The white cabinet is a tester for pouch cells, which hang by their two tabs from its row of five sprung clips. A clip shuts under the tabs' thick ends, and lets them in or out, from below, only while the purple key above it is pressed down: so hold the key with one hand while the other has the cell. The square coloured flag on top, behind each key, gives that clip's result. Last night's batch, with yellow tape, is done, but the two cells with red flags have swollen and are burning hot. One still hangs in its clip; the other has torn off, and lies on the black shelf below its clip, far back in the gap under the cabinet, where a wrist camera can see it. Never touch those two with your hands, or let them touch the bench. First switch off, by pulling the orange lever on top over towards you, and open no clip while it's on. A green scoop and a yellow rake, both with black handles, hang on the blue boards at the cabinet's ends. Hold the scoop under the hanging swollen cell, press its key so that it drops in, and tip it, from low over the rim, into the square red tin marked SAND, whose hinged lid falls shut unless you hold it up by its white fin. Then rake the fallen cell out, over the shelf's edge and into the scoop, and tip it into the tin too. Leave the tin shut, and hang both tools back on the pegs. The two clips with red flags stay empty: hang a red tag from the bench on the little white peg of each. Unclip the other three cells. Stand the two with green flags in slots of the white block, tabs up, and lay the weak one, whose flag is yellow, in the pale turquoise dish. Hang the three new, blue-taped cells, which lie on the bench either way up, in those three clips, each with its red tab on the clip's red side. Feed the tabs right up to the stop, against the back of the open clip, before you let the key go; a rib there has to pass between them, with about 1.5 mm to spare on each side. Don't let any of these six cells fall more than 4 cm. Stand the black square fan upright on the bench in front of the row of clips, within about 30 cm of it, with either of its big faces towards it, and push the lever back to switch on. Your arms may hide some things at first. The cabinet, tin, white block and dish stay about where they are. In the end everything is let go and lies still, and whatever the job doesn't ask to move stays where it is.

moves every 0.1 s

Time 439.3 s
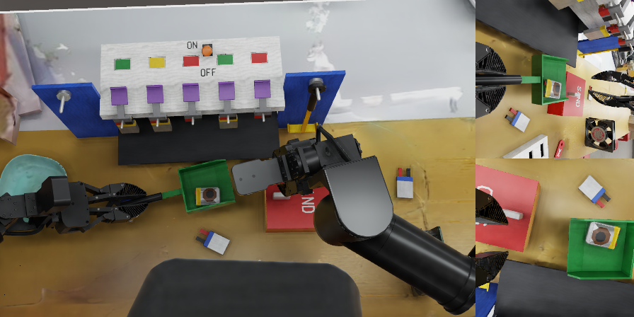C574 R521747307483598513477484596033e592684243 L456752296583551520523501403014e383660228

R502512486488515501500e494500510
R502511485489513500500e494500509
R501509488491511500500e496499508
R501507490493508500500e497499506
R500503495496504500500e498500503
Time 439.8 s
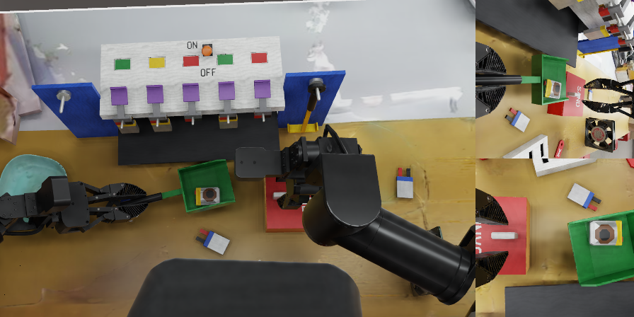C574 R522751301483599500497500600033e590684247 L456752296583551520523501403014e383660228

R500501498e499500501
hold
hold
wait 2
R500505500500500500495
R500510499500500500495
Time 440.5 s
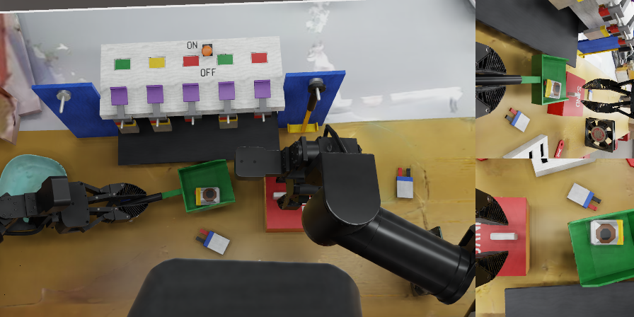C574 R522753301483599500497500600031e590684247 L456752296583551520523501403014e383660228

R499512498
R499512498
R499510499
R500509499
R499509499
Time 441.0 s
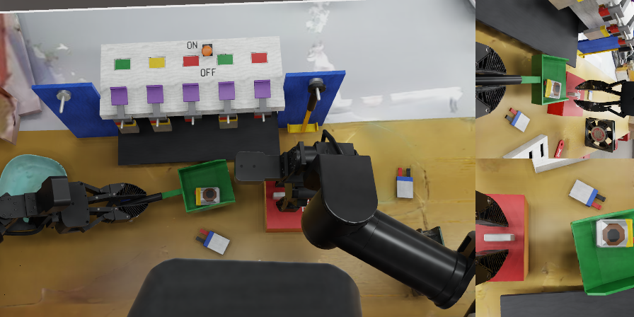C574 R522758300483599499497500600029e589685245 L456752296583551520523501403014e383660228

R499509499
R499505499
hold
R499500500500499500471
R499500500500499500471
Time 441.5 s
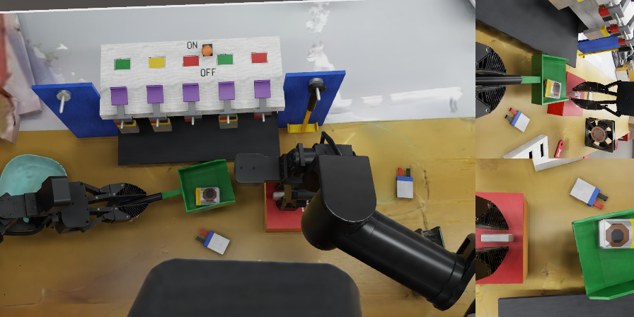C574 R522760300483599499497500600015e589686244 L456752296583551520523501403014e383660228

R499500500500500500480
R499500500500500500491
R499500500500500500491
R499500500500500500491
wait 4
R501495500500500507491
R502489500499500513491
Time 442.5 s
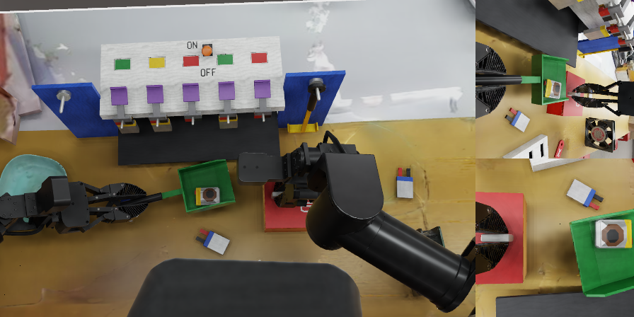C574 R521758300477597499497500600010e591685242 L456752296583551520523501403014e383660228

R506486500499500515491
R507486500499501515491
R507487500499501515491
R508487501499501515491
R509487501499500515491 L505501501500502500490
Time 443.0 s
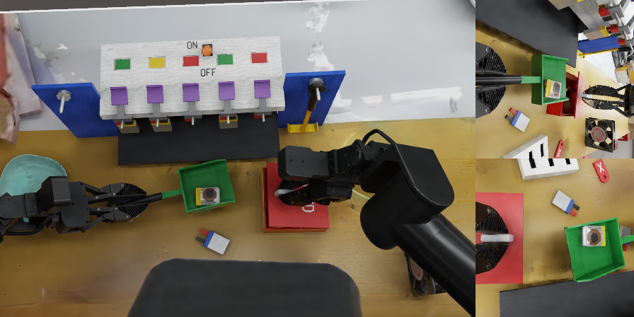C574 R523752300451587498497500600010e600682232 L457752296583551520523501403014e384660228

R510488501499500515491 L509501503499504500490
R512489502499501514491 L512501505500505500490
R512489502499501514491 L510502505501504501490
R509493502500501508491 L506502503
R509495503500501507491 L506501502500503500490
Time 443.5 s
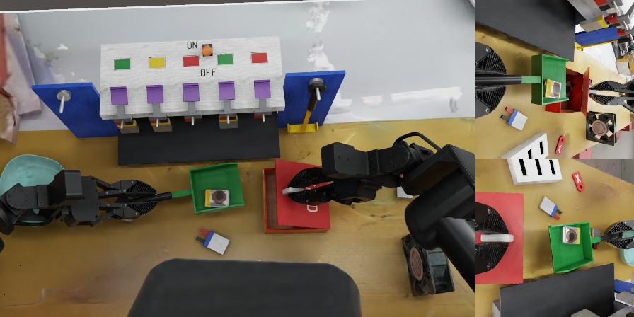C574 R526747300433574497497501600010e605679226 L461753297584552514516501401014e386662231

R508493502500500510491 L508501502500504500490
R509493502500500509491 L508501504500503500490
R508494502500500508491 L506501503500503500490
R508494502500500508491 L506502503
R508494502500501508491 L506502503500502501490
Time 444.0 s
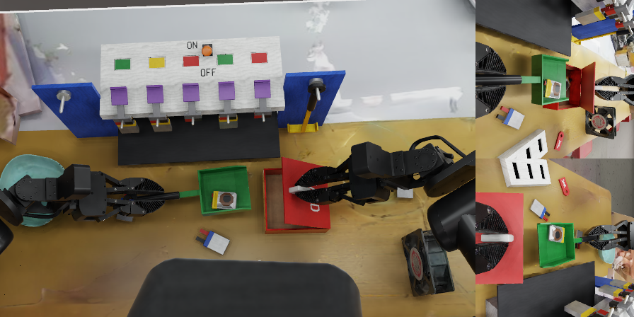C574 R529744300422562497496500600010e606678224 L465753298585552510511501401014e388664233

R507495503500501507491 L505501502500503501490
R506496503500500506491 L505500502
R506496503500500506491 L505500502500502500490
R506496503500500505491 L504501501
R505497502500501504491 L504501502500502500490
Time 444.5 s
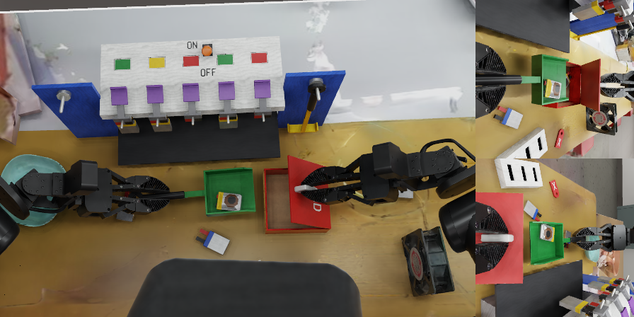C574 R531743300416553497496500600010e605679224 L467753298585552507508500400014e389665235

R505497502500501504491 L503502502
R505496502500500505491 L503501502
R504497502500500503491 L502501501
R504497502500500503491 L503501501500502500490
R504497502500501504491 L504500502
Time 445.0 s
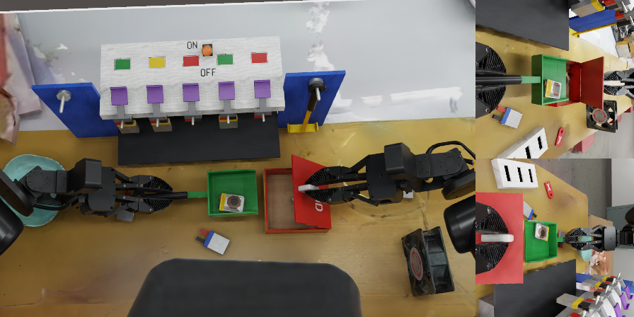C574 R533742300412548497497500600010e604680225 L468754299585552505505500400014e390667236

R505497503500501505491 L504500503501502501490
R505497503500500505491 L503501501
R505497503500500504491 L505500501
R504497502500500504491 L505500501500502500490
R504497502500501504491 L505500502
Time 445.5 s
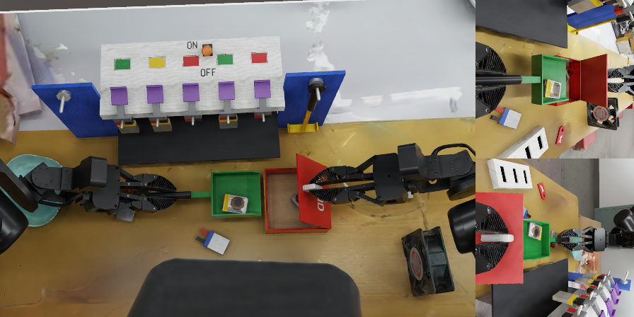C574 R534741300409541497496500600010e603681226 L470754299585553503503501400014e391667237

R503498502 L502500502
R502498502
R502498502
R502498502
R502498502
R501498502
R501499502
R501499501
R501499501
R501499501
R501499501
R501499501
R500499501
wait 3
L505499501500500501490
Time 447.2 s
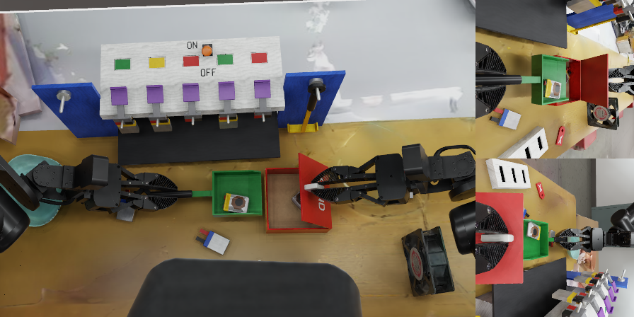C574 R535741300408539497497500600010e602681226 L470754300584554502502501400014e391667238

L511498501499500503490
L515494501500501504490
L515493501500501504490
L514494501500500503490
L515495501500500503490
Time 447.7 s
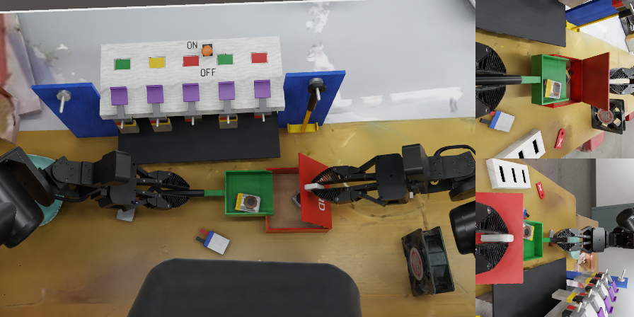C574 R535741300408539497497500600010e602681226 L477753300580559502503500400014e390665239

L514495500500501504490
L514493501501501504490
L513491501500500506490
L512490500500500508490
L512487501500501509490
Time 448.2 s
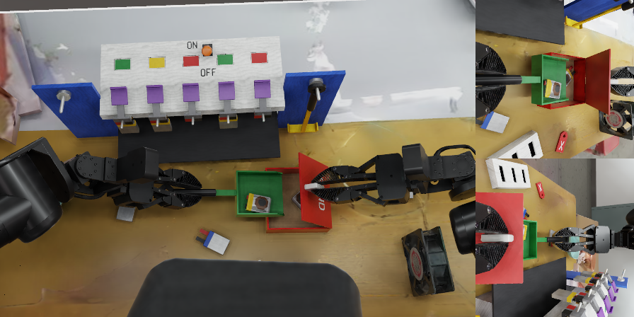C574 R535741300408539497497500600010e602681226 L482751300572569501503499400014e389664241

L511487500500501510490
L511487501500501510490
L513487501500501510490
L514487501500501510490
L514487501500501510490
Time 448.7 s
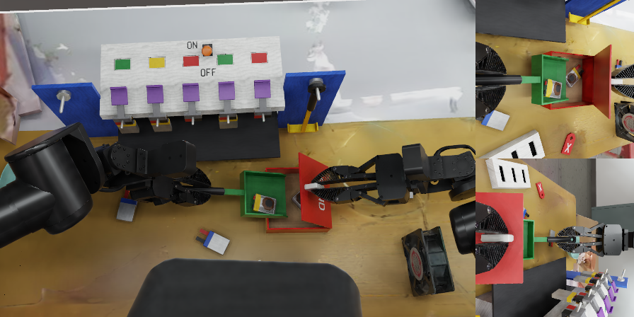C574 R535741300408539497497500600010e602681226 L486746300557582501503499400014e392663247

L514488501500501510490
L514488501500501510490
L513488500500501510490
L512488500501501510490
L512488501500501509490
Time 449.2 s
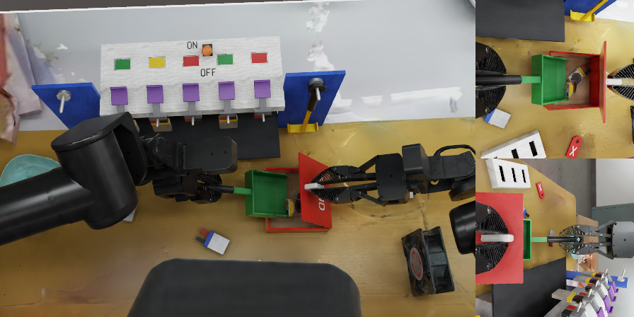C574 R535741300408539497497500600010e602681226 L491741300541591500503499400014e400665258

L513488501500501509490
L508492502501501506490
L505496500
hold
hold
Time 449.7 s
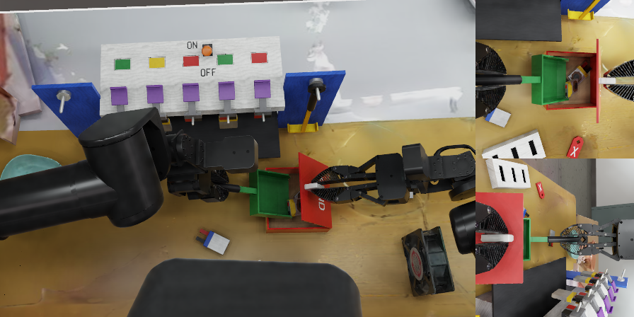C574 R535741300408539497497500600010e602681226 L494739300534594501502500400014e405664264

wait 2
L496496499
L491493499
L488492500500499499490
L489491500500499498490
L490491499500500496490
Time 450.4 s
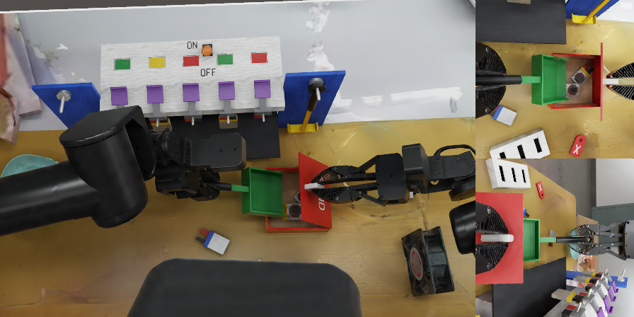C574 R535741300408539497497500600010e602681226 L490736300536593501502501400014e401662261

L491490499500500494490
L490491499500500494490
L490491499500500493490
L490491498500500493490
L489491499500499493490
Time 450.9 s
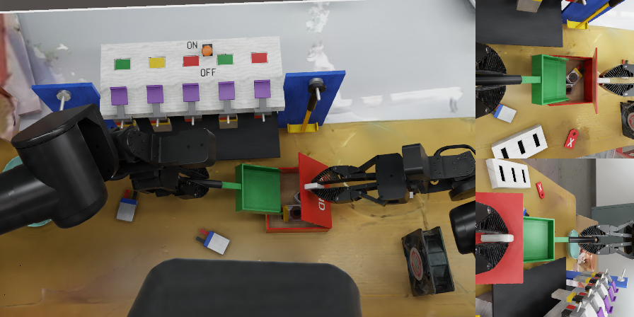C574 R535741300408539497497500600010e602681226 L485731300547588501502500400014e392658254

L494494499500500496490
L497498500
hold
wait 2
L500498502501500499490e499500498
L498493507504502498490e497500493
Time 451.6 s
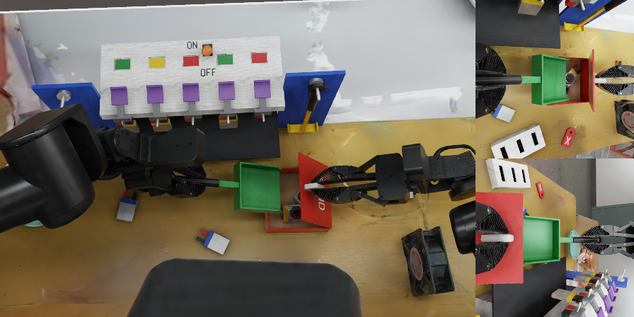C574 R535741300408539497497500600010e602681226 L484729301550587502501502400014e389657251

L494486513508504497490e494500487
L489479517511506498490e491498482
L482476518514509500490e489497478
L473475516516513503490e487494474
L463477510517516508490e485491471
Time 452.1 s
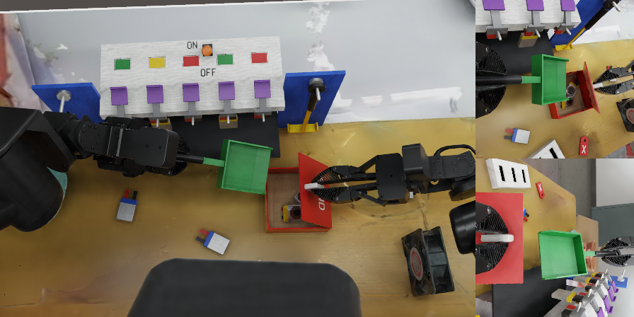C574 R535741300408539497497500600010e602681226 L475718309551585513482525405014e384655241

L454481504517518514490e485487471
L446486498515519520490e486484472
L439490494513519526490e487482475
L435492493511519529490e489480478
L435492492508518531490e490480482
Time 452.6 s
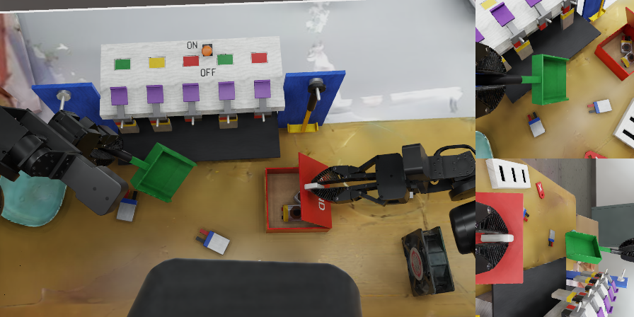C574 R535741300408539497497500600010e602681226 L446711309518595524438530427014e377647230

L437491494506515530490e492481486
L447490495505512526490e494483489
L458491497503509521490e495487493
L475494498501505513490e498492497
L490497500501502505490e499497499
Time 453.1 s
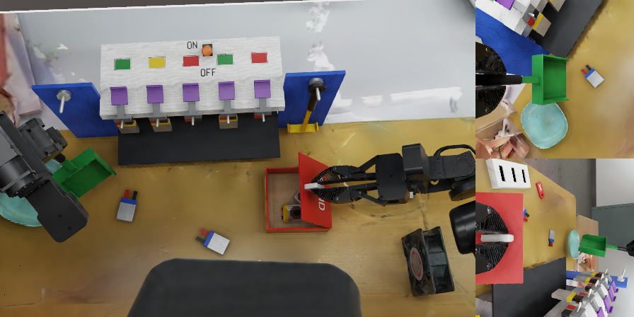C574 R535741300408539497497500600010e602681226 L425707308488594531420509441014e374640226

hold
hold
hold
hold
L500501503501502500490e500501500
L502504510505508502490e501503499
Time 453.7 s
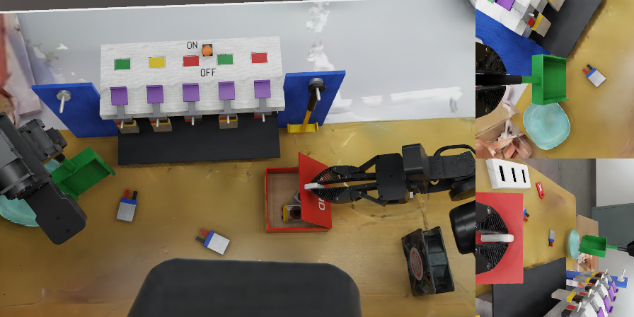C574 R535741300408539497497500600010e602681226 L425707309489594533417510445014e374640225

L503508518509514504490e502506498
L505513518510519506490e502508497
L504519514509522508490e503509496
L504523507506524509490e503510496
L502525501503522508490e503509496
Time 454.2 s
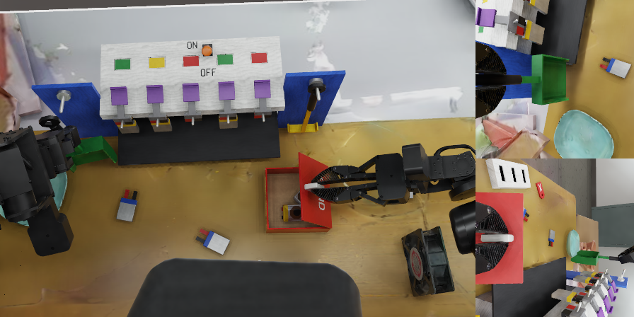C574 R535741300408539497497500600010e602681226 L428715316495585552402505482014e375644224

L499523497501516507490e502507496
L497517496499509505490e502504498
L499508497499504502490e501502499
hold
hold
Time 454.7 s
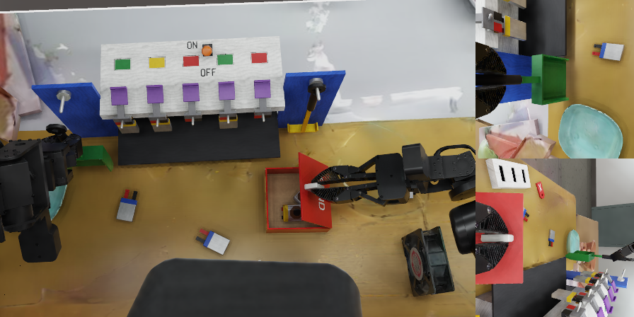C574 R535741300408539497497500600010e602681226 L428720315496585553400499494014e376646223

hold
hold
R497502500500500496491 L500503504
R494504500501500491491 L499506509
R492505498501499489491 L498506511
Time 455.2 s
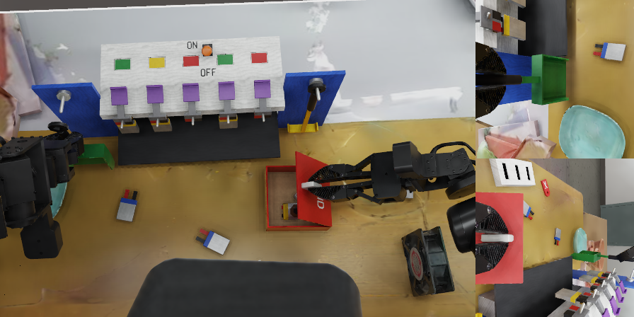C574 R534742301412547498498500600010e604680225 L428722317496585552400499494014e377648224

R491505496501499489491 L498506511
R492505496500499489491 L499506511
R492505496500499489491 L499506512
R492506496501499488491 L498505512
R492507496501499488491 L498504512
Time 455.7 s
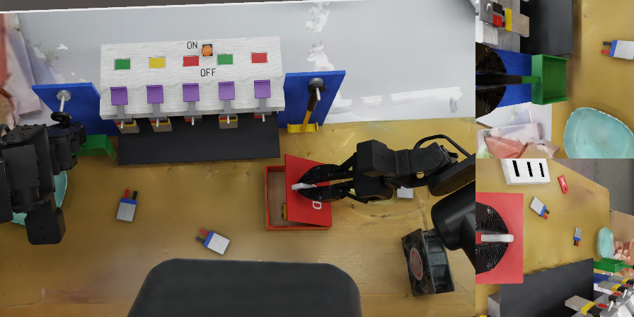C574 R530745301423564498498500600010e606678224 L427724323496585553400499494014e380654227

R492507497500499489491 L498504512
R493507497500499489491 L499503513
R493507497501499489491 L498503512
R493507497501500489491 L498503512
R493508498501500489491 L498503510
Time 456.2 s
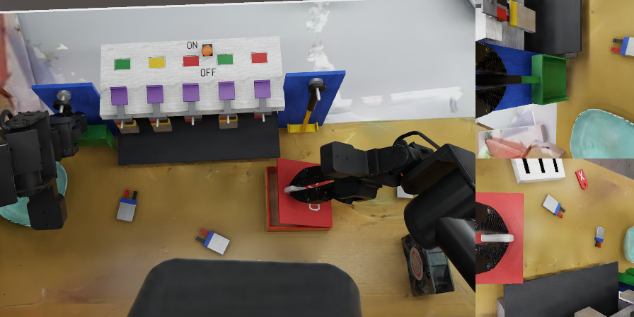C574 R527748301437578499498500600010e605679227 L427726328496585553400499494014e382657230

R492508498501499489491 L499502508
R493508498501499489491 L500503505
R493508498500499489491 L500503502
R493509498500500489491 L500503500
R494509498501500489491
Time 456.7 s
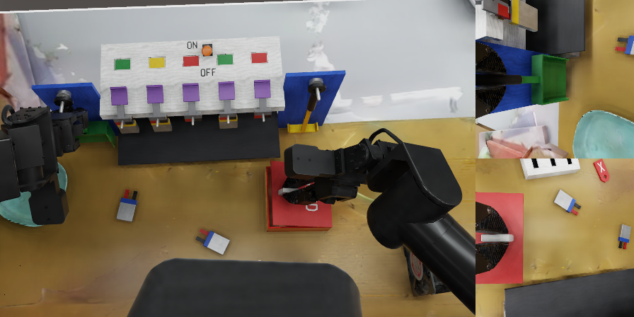C574 R524753301454589499498500600010e600682233 L427727330496585553400499494014e383659232

R494509498501499489491
R495509498501499489491
R496510498500500488491 L500501500500499499520
R496511498500500488491 L500501500500499499520
R496511499501500489491 L501500494500500500518
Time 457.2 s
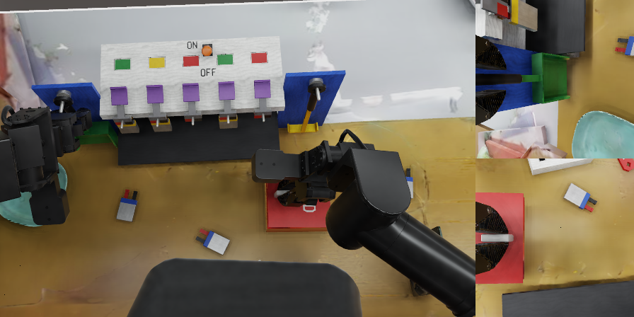C574 R523757300472596499497500600010e594684240 L427727330496585553400500494028e383658231

R497511499501500489491 L501500489500500500508
R499507499500500493491 L501499485
R499503499 L501499485
R502502499 L502495487
R502502499 L501491489
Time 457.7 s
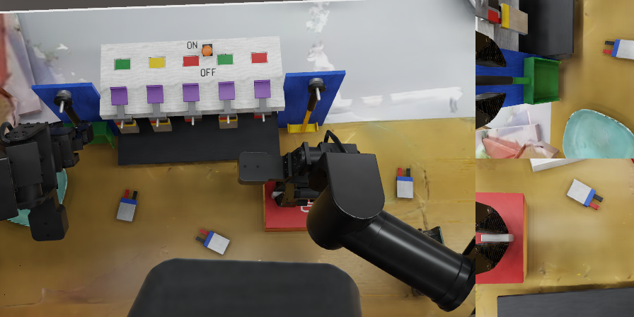C574 R521759300479598499497500600010e590685244 L427726323497585553400500493033e380655227

R502502499 L500490493
R502502499500500499520 L500490494
R502502499500500499520 L501490494
R502502499500500499518 L501489495
R502502498500500499508 L500490496
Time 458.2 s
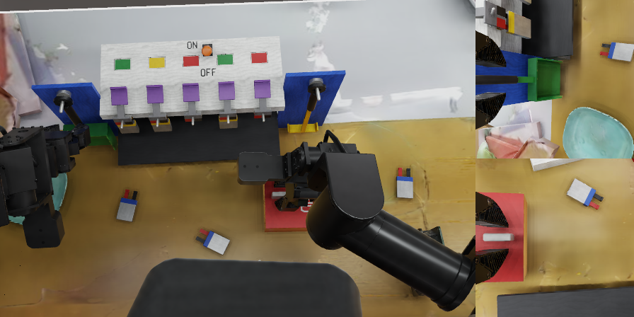C574 R521759301480598500497500600028e590685244 L428722320497585553400500494033e378651225

R502502498 L500493497
R502502498 L500497498
R502502498
R502499498
R502496498
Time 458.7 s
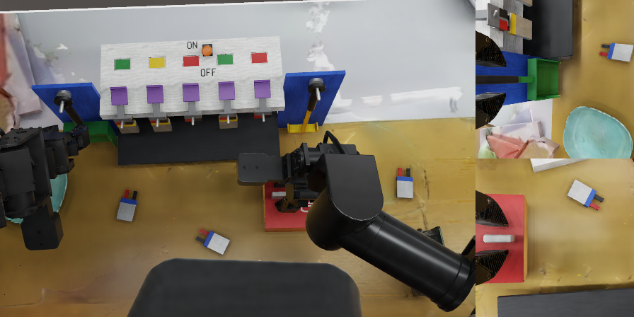C574 R522758300480598499497500600029e590685244 L428721320496585553400500494033e378650225

R501494500
R502494501
R502494500
R502495500
R501497500
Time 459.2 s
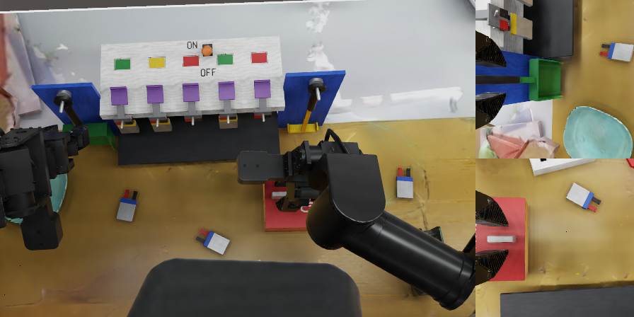C574 R522755300480598499497500600029e591685245 L427720320496585553400500494033e377650225

R501497500
R501497500
R502496501
R502497500
R502497500
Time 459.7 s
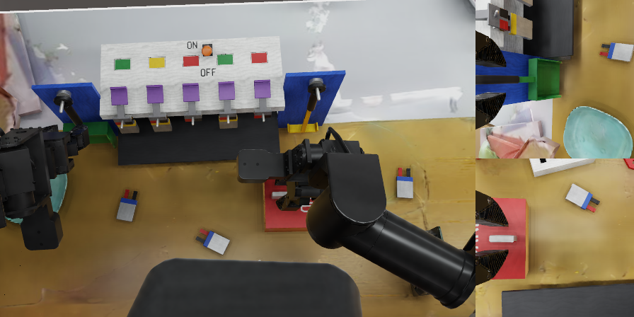C574 R522753300480598500497500600029e591684245 L427720320496585553400500494033e377650225

R501497500
R501496501
R501496500
R502496500
R502497500
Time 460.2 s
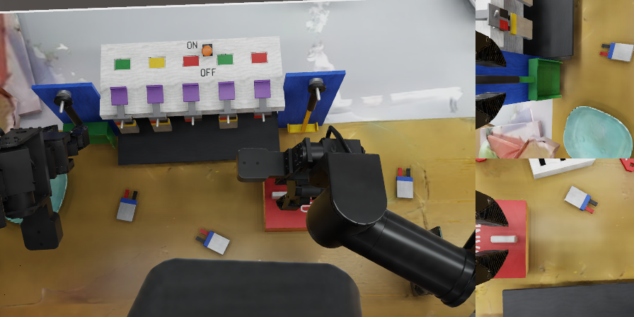C574 R522751300480598499497500600029e591684246 L427720320496585553400500494033e377650225

R502498500
hold
hold
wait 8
L505502498499500498500e500501500
L520509491496500490500e502505497
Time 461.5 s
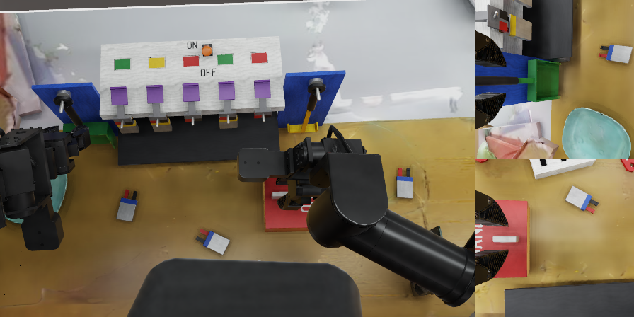C574 R522751300480598500497500600029e592684246 L430721319499586552400503494033e378650224

L541517482493499480500e504510494
L558521474490497471500e507514490
L571518468488495463500e509517486
L576510468486491457500e511519482
L573499473485486454500e513520478
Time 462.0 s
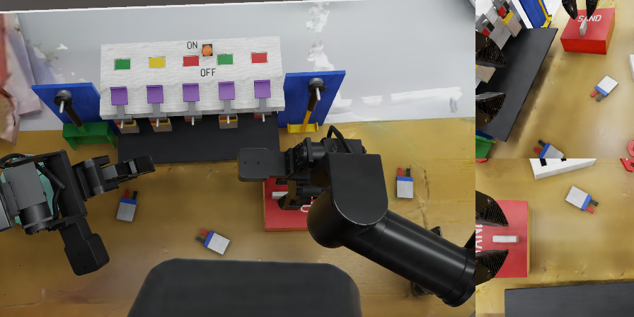C574 R522751300480598500497500600029e592684246 L463726304549579535422558478033e381657218

L564488483486481452500e515519474
L548482493486475453500e516518470
L525483504485470455500e517515467
L503489512485466459500e518512466
L481501515486463464500e518509466
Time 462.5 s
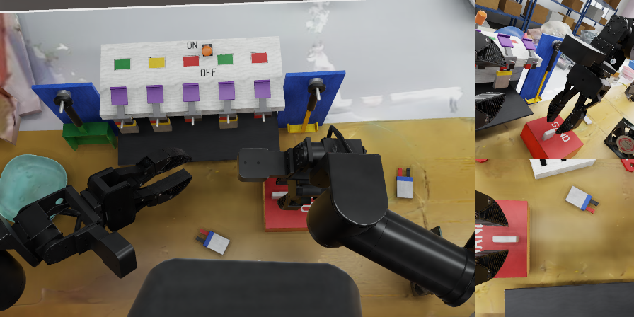C574 R522751300480598500497500600029e592684246 L479716306576535555507580440033e389665203

L465514512486463470500e517505466
L455526506485464476500e516503469
L452532500487467482500e515500472
L457533493489473488500e513499477
L465529490490480492500e509498483
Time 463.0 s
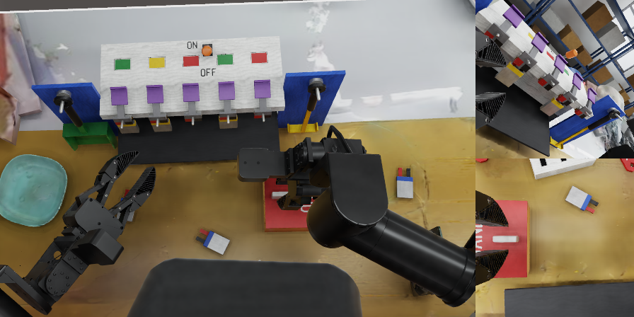C574 R522751300480598500497500600029e592684246 L458728308546529584565553446033e395666189

L479518492494488495500e506498489
L491507496498495499500e503500495
L497502499
hold
hold
